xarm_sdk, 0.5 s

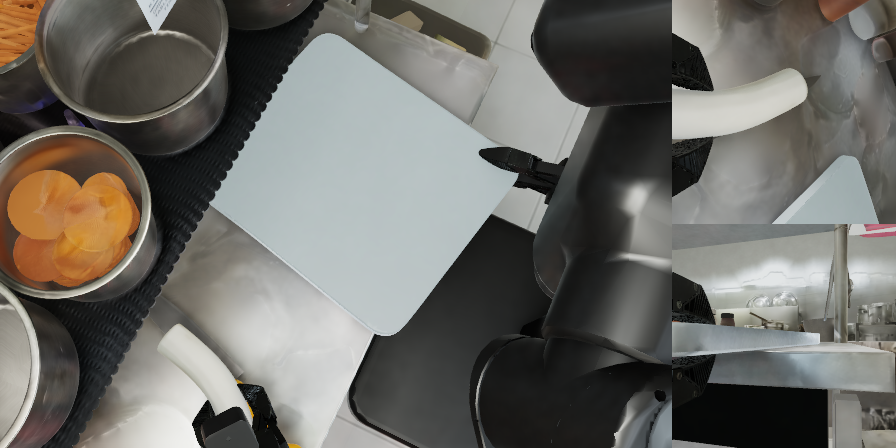R 110 -160 12, 99 13 0, 0 -1 -100, 24. L 292 343 81, 59 -37 -72, -59 -80 -7, 40. Camera 150 294 1017, 12 -24 -96, -90 -44 0
right.set_servo_cartesian([110.4, -159.7, 12.0, -89.9, -0.4, -82.4])
right.set_gripper_position(217)
left.set_servo_cartesian([291.9, 342.6, 80.6, -174.4, -43.9, -40.3])
left.set_gripper_position(359)

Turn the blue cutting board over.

right.set_servo_cartesian([109.2, -157.0, 11.8, -90.2, 0.1, -82.5])
right.set_gripper_position(540)
left.set_servo_cartesian([291.8, 342.7, 80.5, -174.4, -43.9, -40.3])
left.set_gripper_position(0)
